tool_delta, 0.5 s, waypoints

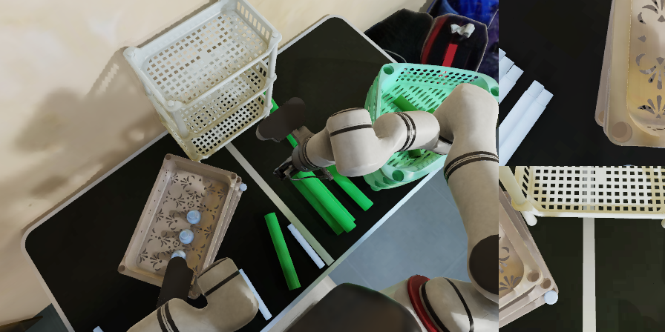R 84 729 250, -18 96 20, 74 -1 67, 33. L -67 812 -25, -10 99 -5, 21 7 98, 16. Camera 908, 0 95 33, 100 0 0

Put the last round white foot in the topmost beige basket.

R500500500500500500499 L524500406497497500484
